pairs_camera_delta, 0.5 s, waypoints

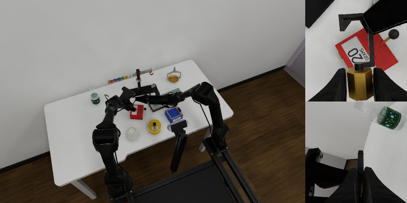R -93 -12 1246, -99 -1 16, 15 26 95, 5. L -137 18 1235, 29 6 96, 82 50 -28, 24. Camera 1181, 0 -58 -81

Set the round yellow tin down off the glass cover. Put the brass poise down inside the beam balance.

R: position x=+0 y=+3 z=+1 rotation rx=+0.0 ry=+0.3 rz=-0.1 grip=-5 | L: position x=+0 y=+0 z=+0 rotation rx=-0.1 ry=-0.5 rz=-0.1 grip=+16
